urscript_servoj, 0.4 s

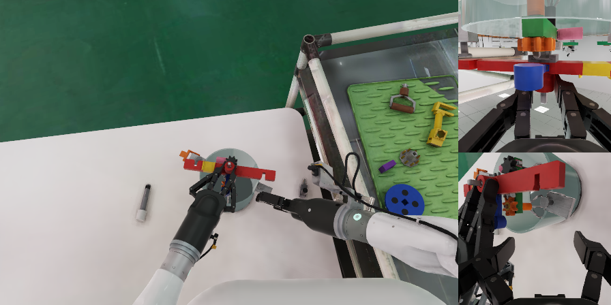R joints 101 -47 -127 77 -3 -14 59, 483 -92 167, 38 58 -72, -10 -75 -66, 70. L joints -44 72 74 -66 -97 36 -37, 565 2 176, 89 -38 -26, 39 92 -1, 24. Camera 235 -3 1037, 40 1 -92, 2 -100 0
servoj([1.7646, -0.8147, -2.2104, 1.3360, -0.0509, -0.2455, 1.0284]) # right
rq_move(71) # right
servoj([-0.7645, 1.2551, 1.2978, -1.1571, -1.6873, 0.6293, -0.6409]) # left
rq_move(192) # left

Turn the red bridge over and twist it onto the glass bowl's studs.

rq_move(70) # right
servoj([-0.7696, 1.2853, 1.3328, -1.0517, -1.5955, 0.6549, -0.7656]) # left
rq_move(255) # left
